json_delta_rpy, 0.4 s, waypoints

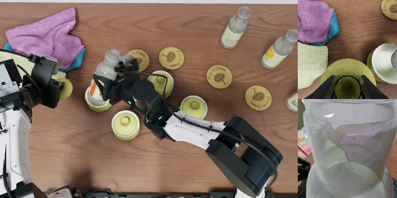R 362 161 184, 65 75 -17, 61 -64 -47, 61. L 339 304 166, 61 -25 -76, -36 -93 2, 27. Camera 23 45 913, 34 -2 -94, 0 -100 2

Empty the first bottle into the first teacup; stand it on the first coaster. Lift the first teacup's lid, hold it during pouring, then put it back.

{"right": {"position": {"x": -42.2, "y": 42.7, "z": -10.2}, "rotation": {"roll": 5.1, "pitch": 6.0, "yaw": 5.6}, "grip": 0.54}, "left": {"position": {"x": 6.3, "y": 12.0, "z": 21.4}, "rotation": {"roll": -0.2, "pitch": -2.2, "yaw": -4.1}, "grip": 0.17}}
